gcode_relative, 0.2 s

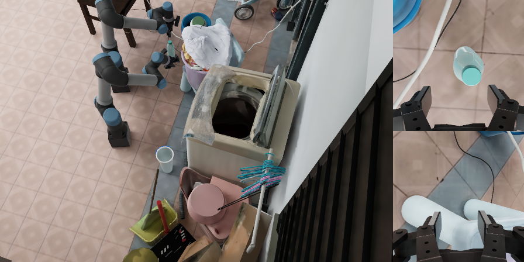R 465 195 334, 43 39 -81, 74 36 57, 40. L 436 526 305, 1 -1 -100, -25 -97 1, 60. Camera 498 -1606 2698, 3 46 -89, 100 -7 0

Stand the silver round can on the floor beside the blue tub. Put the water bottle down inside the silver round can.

T1 G91 G1 X-11.6 Y-54.3 Z4.9 A-1.9 B0.9 C-0.3 S40.2
T2 G91 G1 X-1.0 Y-1.5 Z-9.1 A0.3 B0.2 C-0.1 S59.8
